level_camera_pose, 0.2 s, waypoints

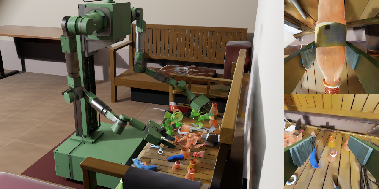R 158 756 1342, 88 48 -6, -7 1 -100, 68. L 491 813 1853, 73 46 -51, 59 -4 81, 50. Base. Camera 916, 0 34 94, 100 0 0
R539689585588548494493501400068 L623703713573546449559496581050 B500500500

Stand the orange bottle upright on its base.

R539689585588547494493501400068 L623704713573546449559496581045
